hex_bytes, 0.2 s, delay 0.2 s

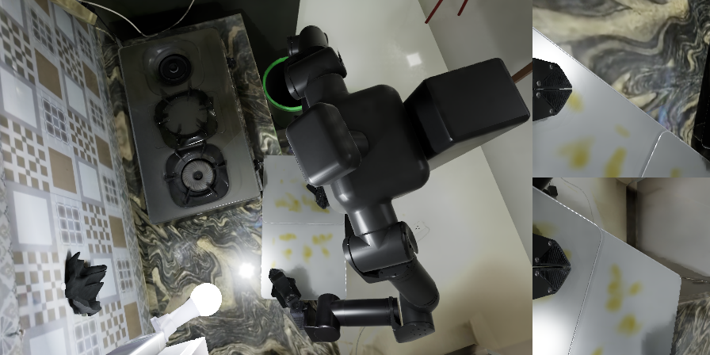R 222 1349 198, 22 68 -70, -96 0 -30, 0. L 27 1371 -60, -34 81 48, 84 3 54, 0. Camera 1394, 0 97 22, 100 0 0

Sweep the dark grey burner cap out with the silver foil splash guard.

800800800800800800FFF8668578427F1824815FFF
